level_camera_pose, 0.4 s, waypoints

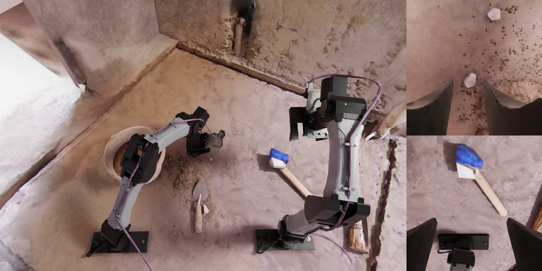R 339 662 438, -1 90 44, 100 0 1, 87. L -40 942 538, 30 96 0, -2 0 -100, 36. Camera 965, 0 83 56, 100 1 0
R585666360499590544600500501087 L490735385530596500498500400036

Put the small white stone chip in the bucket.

R585665360 L490738384529596499498500400036
